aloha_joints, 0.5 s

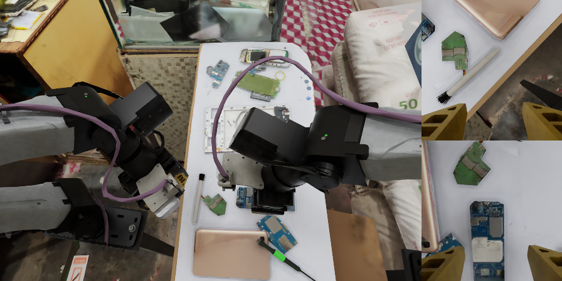R joints 74 107 73 -40 -1 -20, 108 26 53, 5 28 -96, 100 6 7, 55. L joints -40 63 30 -52 26 91, 77 203 46, -21 -39 -90, -75 65 -10, 50. Camera -55 58 552, 45 14 -88, 15 -99 -8
[-0.693, 1.099, 0.530, -0.913, 0.449, 1.590, 0.53, 1.289, 1.862, 1.282, -0.704, -0.025, -0.354, 0.59]

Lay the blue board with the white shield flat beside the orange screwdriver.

[-0.693, 1.099, 0.530, -0.913, 0.449, 1.590, 0.52, 1.304, 1.869, 1.173, -0.588, -0.016, -0.325, 0.59]
